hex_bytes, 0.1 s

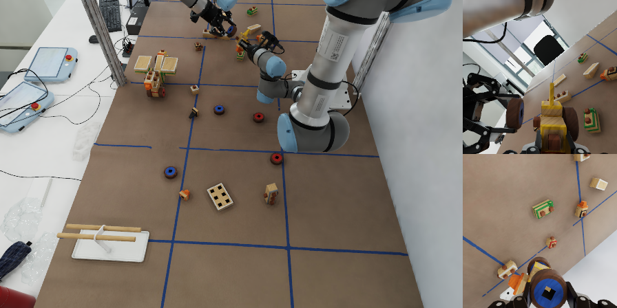R -1 775 1241, 71 70 10, 38 -50 78, 52. L 57 816 1193, -37 27 89, 72 69 10, 31. Camera 1007, 0 82 58, 100 0 0

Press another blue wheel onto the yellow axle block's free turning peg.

802803811800800800DC0800800800800800800FFF
